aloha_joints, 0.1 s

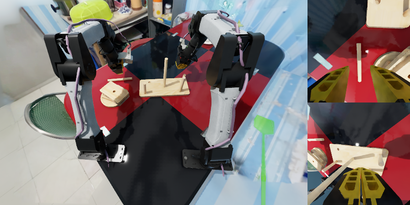R joints 7 131 124 -79 -21 -1, 449 -119 129, 3 36 -93, 14 -93 -35, 0. L joints 3 132 119 -75 11 83, 455 223 91, 4 -19 -98, -99 -17 0, 46. Camera -53 -23 552, 52 6 -85, 7 -100 -3
[0.054, 2.303, 2.073, -1.318, 0.199, 1.451, 0.48, 0.117, 2.280, 2.167, -1.382, -0.361, -0.012, 0.00]

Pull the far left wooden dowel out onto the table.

[0.055, 2.314, 2.073, -1.316, 0.202, 1.448, 0.50, 0.117, 2.280, 2.167, -1.382, -0.361, -0.012, 0.00]
